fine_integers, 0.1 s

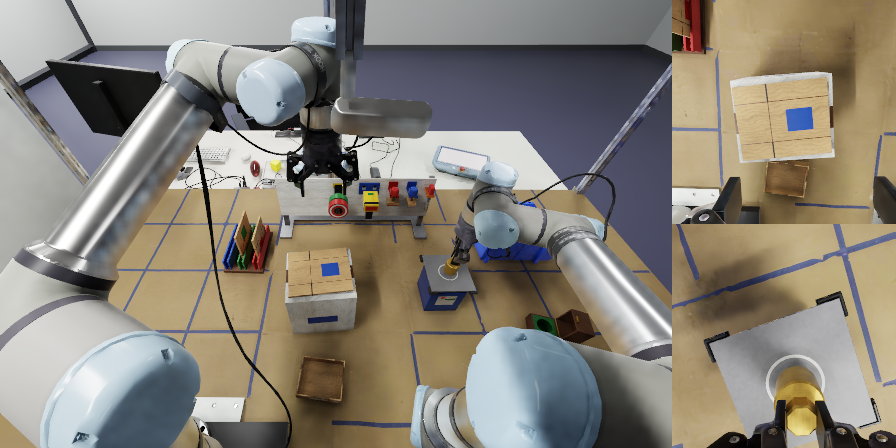R 442 -362 227, 0 0 -100, -96 30 0, 23. L 423 19 496, 0 0 -100, 4 -100 0, 87. Camera -70 -12 926, 68 1 -73, 0 -100 0
44198,-36181,22715,18624,-25284,28,2322,42292,1903,49609,-31399,-649,53,8722

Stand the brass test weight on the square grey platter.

44213,-35937,20704,18666,-25279,86,1,42292,1895,49587,-31392,-650,36,8754
